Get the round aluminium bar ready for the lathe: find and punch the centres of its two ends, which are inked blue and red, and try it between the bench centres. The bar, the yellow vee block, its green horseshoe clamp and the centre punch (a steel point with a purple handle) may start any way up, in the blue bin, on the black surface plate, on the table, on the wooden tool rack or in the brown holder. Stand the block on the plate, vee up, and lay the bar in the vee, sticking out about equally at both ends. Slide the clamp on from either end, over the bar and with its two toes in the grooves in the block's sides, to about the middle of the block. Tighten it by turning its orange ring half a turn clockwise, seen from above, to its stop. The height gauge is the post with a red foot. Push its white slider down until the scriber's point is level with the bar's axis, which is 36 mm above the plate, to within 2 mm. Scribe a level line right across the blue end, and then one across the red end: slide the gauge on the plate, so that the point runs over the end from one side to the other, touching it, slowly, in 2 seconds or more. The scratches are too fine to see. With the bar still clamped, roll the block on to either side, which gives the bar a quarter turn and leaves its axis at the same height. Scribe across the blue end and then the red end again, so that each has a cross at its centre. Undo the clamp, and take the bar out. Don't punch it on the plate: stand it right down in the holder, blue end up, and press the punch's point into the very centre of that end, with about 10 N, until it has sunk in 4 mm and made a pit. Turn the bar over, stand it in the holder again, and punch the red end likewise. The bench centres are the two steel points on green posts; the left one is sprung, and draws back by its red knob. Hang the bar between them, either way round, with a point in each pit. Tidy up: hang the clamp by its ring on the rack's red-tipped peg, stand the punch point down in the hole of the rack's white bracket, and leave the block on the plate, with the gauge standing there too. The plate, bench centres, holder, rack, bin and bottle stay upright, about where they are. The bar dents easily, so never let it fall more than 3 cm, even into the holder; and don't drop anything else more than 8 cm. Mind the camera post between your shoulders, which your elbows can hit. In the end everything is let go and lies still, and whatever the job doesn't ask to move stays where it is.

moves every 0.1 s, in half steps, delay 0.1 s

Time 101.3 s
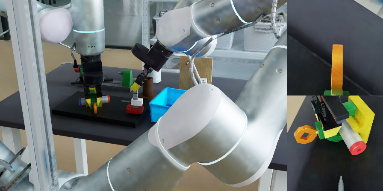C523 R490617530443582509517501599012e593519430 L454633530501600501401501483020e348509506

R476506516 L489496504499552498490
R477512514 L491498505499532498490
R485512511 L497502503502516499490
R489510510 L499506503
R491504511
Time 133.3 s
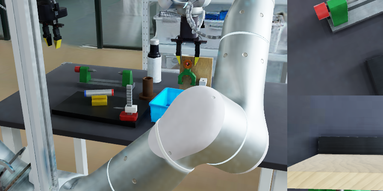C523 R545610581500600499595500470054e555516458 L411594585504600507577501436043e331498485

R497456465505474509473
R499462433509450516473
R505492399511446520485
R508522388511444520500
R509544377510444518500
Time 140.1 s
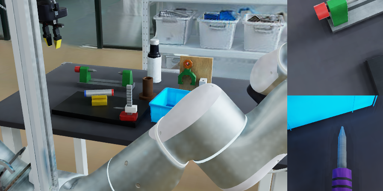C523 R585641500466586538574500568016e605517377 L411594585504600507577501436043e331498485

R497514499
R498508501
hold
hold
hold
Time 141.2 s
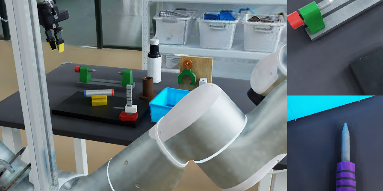C523 R585641497465587536573502568030e605517376 L417597580517598509563496423051e327499484

R526452483516502510511 L539556424507542475500
R534450474525502519511 L541558419507542475500
R544456473523506520506 L544558421508540474500
R549458484524506515500 L544558421510540474500
R543470490518506511500 L537554425510534478500
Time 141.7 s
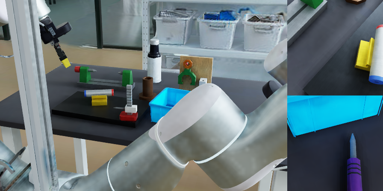C523 R589634490454576546572501569040e601516363 L428608566543590509527496404051e319503483

R537478492511506507500 L531548433508528480500
R525484498505504503500 L526534450506520485500
R518488503 L519526460503514489500
R510492505 L512512477500508494500
R508492504 L506508487
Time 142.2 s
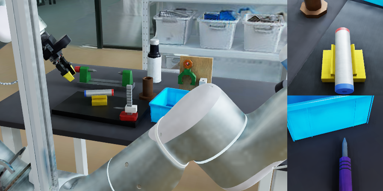C523 R593631488452570552573501568040e600516358 L434616555556582506507503400051e316507487

R508494504 L503502497
R505496503
R503496503
hold
hold
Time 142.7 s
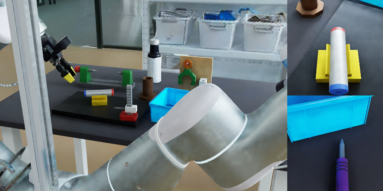C523 R594630489452570552574500567040e600516358 L434616554557582505506502400051e316507487

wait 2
R494504506 L506508500
R489510512 L513514500
R478518522 L520526498500498500500
R471524528 L525532498
R461536536 L534546495499498503500
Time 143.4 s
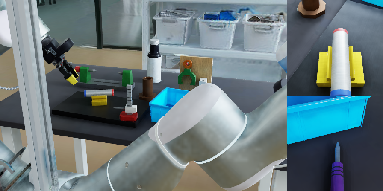C523 R593631492453570554575499567040e601516362 L437619554557582506508502400051e318509491

R456544539 L539556496
R460544532 L534552495
R468538525 L528544495
R479532519 L519534500
R482526516 L517530501
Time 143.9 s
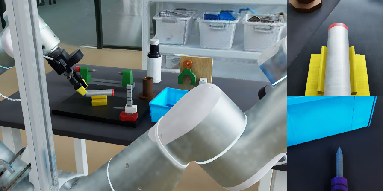C523 R585640499452570553574500567040e604516378 L445629554556582506509502400051e325514502

R485520513 L511522501
R489514510 L508518499
R496508506 L503510501
R499504503 L500504500
R500502500500500500460 L498500501502500499460
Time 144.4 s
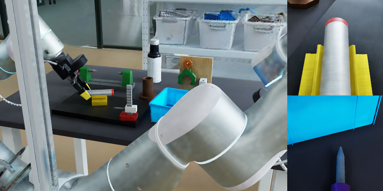C523 R583643502452570552574500567040e605516384 L448633554556582506508501400051e328517506

R500502500500500500460 L499500503502500499460
R500502500500500500473 L497502499500500500462
R500502500500500500485 L499500498500500500475
R499502498500500500485 L500500500500500500475
R499502498500500500485 L500500500500500500475
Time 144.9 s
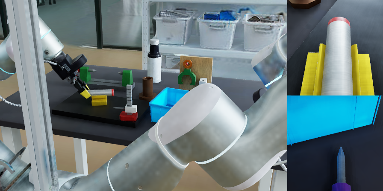C523 R583643502452570553574500567015e605516383 L447633554557582507509502400026e328516505

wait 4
R499484498 L500482500
R499466498 L500464500
R496428514 L516440512527518504490
R492402528 L532426521553534508490
R495392554 L549428528561540512490
R498396570 L557436532559540514490
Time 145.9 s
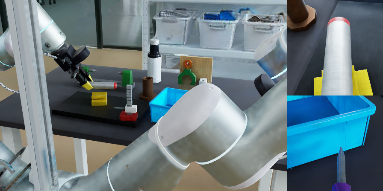C523 R583630506452571551574502567016e604515377 L452623555555582516492524403026e330511501

R505410574506498498490 L562444537559540519490
R506422570 L564446536558540523490
R502444552 L567446539557538526490
R500456540 L569446539557538528490
R500476521 L571448538557538532490
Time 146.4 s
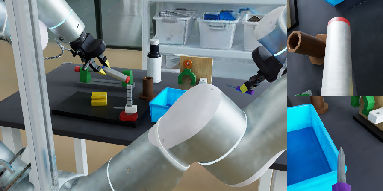C523 R584613519452570552574501567016e603514378 L466611562549579538452560436026e347502498

R501488510 L574450539555538535490
R499494503 L578448540553538535490
R498496501 L579450537552536538490
R498496501 L581452535549534541490
R500496500 L582452532550534543490
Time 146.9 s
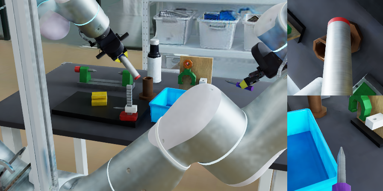C523 R584611521452570553574500567016e603514379 L482601570539572558418555487026e368496491

L586456531548532545490
L586462533545530548490
L587480529543530549490
L582498526542528552490
L552514512524516530490
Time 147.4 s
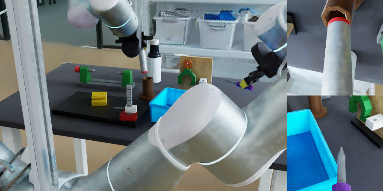C523 R584611521452570553574500568016e603514378 L499595579528560575404510528026e389496485

L528518501506504506490
L504514505
L498510507
L499506504
L503500501
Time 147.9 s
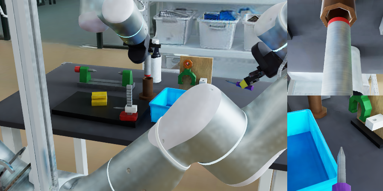C523 R584611521452570553574500567016e603514378 L504599579527557577405501532026e398499484

L503496501
L503496501
L503496501
L503496501
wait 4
L500502500
L500506500
L500510500
L500512500
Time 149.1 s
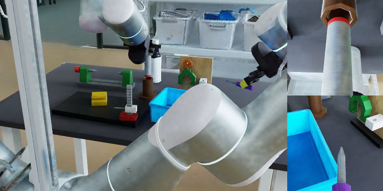C523 R584611521452570553574500567016e603514378 L504599580527557578405501532026e398499484

L498512501
L498512501
L498512501
L498514501
L499516503
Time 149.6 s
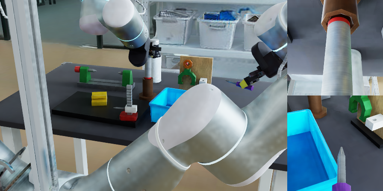C523 R584611521452570553574500567016e603514378 L505602579527557578405501532026e400500484

L497520503
L498524501
L497530497
L499530496
L499526498
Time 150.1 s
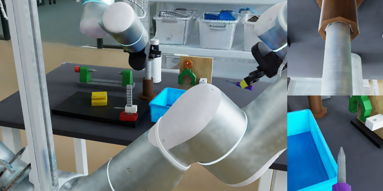C523 R584611521452570553574500567016e603514378 L504606580527557578405501532026e402501485

L499526498
L498524501
L498522501
L498522501
L500522500
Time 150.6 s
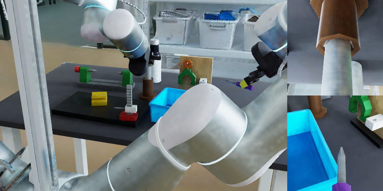C523 R584611521452570553574500567016e603514378 L504611579527557578405501532026e404503485

L498524501
L498524501
L498524501
L498522501
L498522501
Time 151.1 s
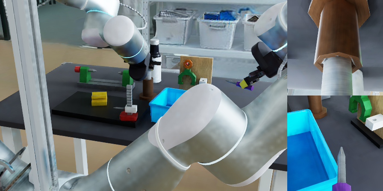C523 R584611521452570553574500567016e603514378 L504616579527557578405501532026e407505486

L498518501
L498516501
L499512503
L499508503
L498504501499500498517
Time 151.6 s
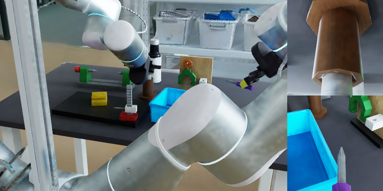C523 R584611521452570553574500567016e603514378 L505619579527557578405501532026e409506486

L498502501499500498517
L498502501500500500513
hold
hold
hold
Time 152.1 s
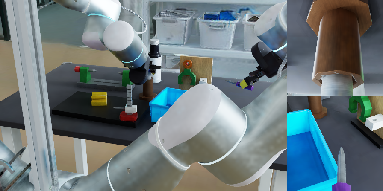C523 R584611521452570553574500567016e603514378 L505619579527557578405501532040e408506486

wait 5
L496492489
L492482475
R488496508494510506490 L491474467
R476494516487518513490 L493470465
R456492527483524520490 L484472470484482482500
R441492532477532526490 L474470473468464466500
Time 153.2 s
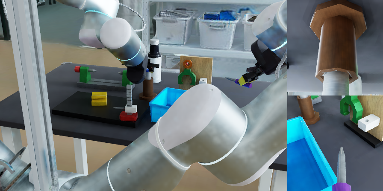C523 R582609524453570554581510558016e602513380 L502616573526558577405504530040e405502483

R423486542469542533490 L465470488464456461500
R409484549462550540490 L458474499466454461500
R401484551461550542490 L454480507467452462500
R400484549463548541490 L453482511467452464500
R405480552462550540490 L454484515468448466500
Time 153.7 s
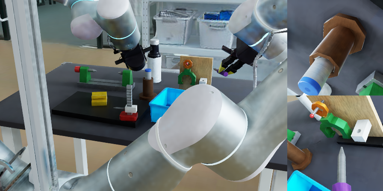C523 R566603536453569554585553505016e599510392 L493610572519572566410539483040e391498487

R408478555460552540490 L455486517469446468500
R412474560462552540490 L459486515472446471500
R415472561464552539490 L457486518472446473500
R415472561464552539490 L460486519473444475500
R413472562462554540490 L459484524473440475500
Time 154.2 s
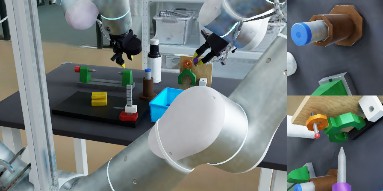C523 R545598548453570553543571444016e588503408 L482608575510585552444548432040e381497490

R413470562462554540490 L460482526476440478500
R413470564464554539490 L459484528477440482500
R413472564464554539490 L459484528480438483500
R413476564464554537490 L459484528481436485500
R413478564464552537490 L458484526482438489500
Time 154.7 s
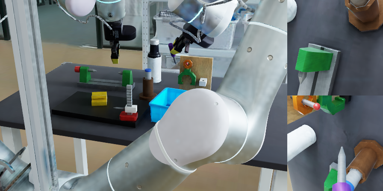C523 R524591562452570553475547415016e569496423 L471606580501594534501534406040e378497491

R413480564464552537490 L459484528482436491500
R419498562464554539490 L464486524485444494500
R423516561464556539490 L469488523489454497500
R453528536479530519490 L480492515493466498500
R484528516 L487494513496476499500
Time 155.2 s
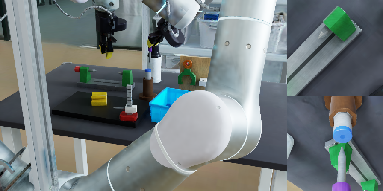C523 R505590575452570553427501432016e547494435 L462603584493598519550520416040e378498492

R502518506 L494496506497490499500
R505516503 L501498504
R503510501
R501506502
hold
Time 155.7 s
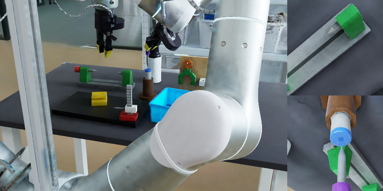C523 R504593576453571552426500433016e544495438 L460603585492598517556518419040e379498493

hold
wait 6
R501504497
R503510495
R501512496
R501514496
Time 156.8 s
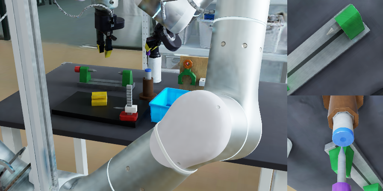C523 R504594577453570553426501433016e544495439 L461603585492598517556518419040e379498493

R500512494
R500510494
R498508494
R498508494
R498508494
R500508494
R501506496
R499504498
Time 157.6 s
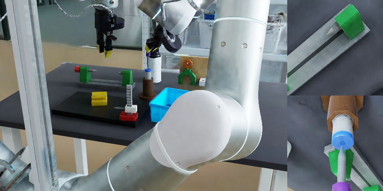C523 R504595577453571553426501433016e544496439 L461603585492598517556518419040e379498493

hold
hold
R500504500
hold
hold
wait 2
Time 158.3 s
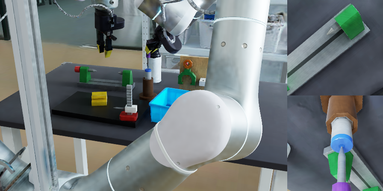C523 R504596576453571553426501433016e544496440 L461603585492598517556518419040e379498493

R500502500
R500506500
R500508500
R500500500
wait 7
R500502500
R500504500
R502508499
R501512497
R501514497
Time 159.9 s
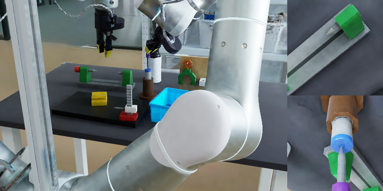C523 R504596577453570553426501433016e544496440 L461603585492598517556518419040e379498493

R501516496
R503516495
R503516495
R502516493
R502518493
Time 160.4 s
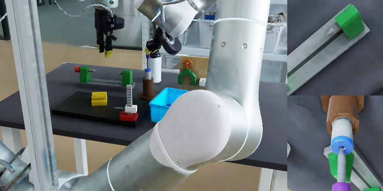C523 R504597577453570553426501433016e545496440 L461603585492598517556518419040e379498493

R502518493
R502518493
R504518492
R504518492
R504518492
R504520492
R503520491
R503520491
R500500500500500500490
hold
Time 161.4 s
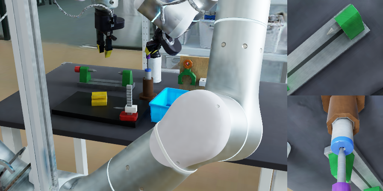C523 R504597577453570554426502433016e545496440 L461603585492598517556518419040e378498493

R501500497
R501500497
R502502499
R502502499
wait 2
R500476500 L506502498500502494511
R499452498 L511506494500506487511
R529436493 L513514489500510481506
R558434485 L514520485501512477500
R589460477 L520526477502514468500
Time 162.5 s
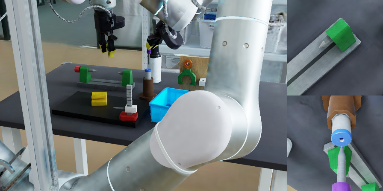C523 R507590575452571552427501432016e547494436 L464603585504598519553514416051e373499494

R603486473 L526530470503518459500
R606506470 L526534464503520459500
R608514469 L524540463502518460500
R606516470 L528538464503518459500
R606516470 L530538463503518459500
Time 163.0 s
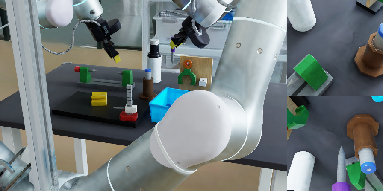C523 R530589568453570553427502432016e560493427 L473607581542588523540505408051e356506503

R593512474 L533538460503518459500
R581508478 L536536461505518456500
R558504483 L534532464504516461500
R544502488 L533530464502512466500
R523500494 L527518472500510475500
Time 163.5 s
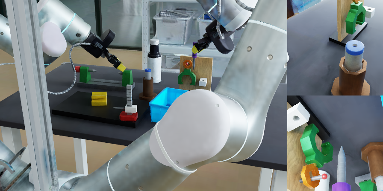C523 R548592562453570553426501433016e571495421 L480613576572566522526504404051e341528519

R510498499 L522512478498508482500
L512504492499502490500
L507502496
L505500496
L503500497
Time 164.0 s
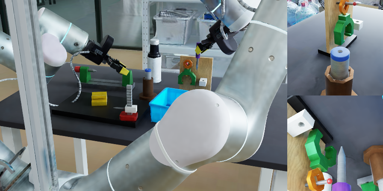C523 R551592562453570554426501433016e572496420 L483615573579558519523501403051e335543525

L503502497
hold
hold
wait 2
L511498503
L523496505
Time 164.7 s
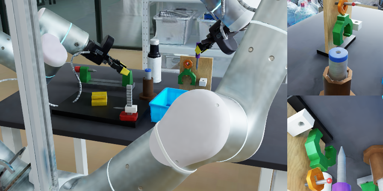C523 R550592562453570554426501433016e572496420 L484616573580558519523501403051e336543526

L539492509
L548490512
L566498514
L577506517
L565518513
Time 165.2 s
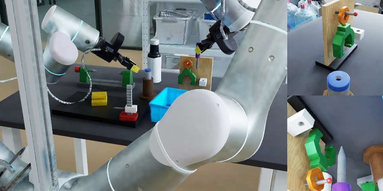C523 R550592562453570554426501433016e572496420 L495614575580557519523501403051e345543528

L547524510
L530526509
L522522510
L516514505
L512510505
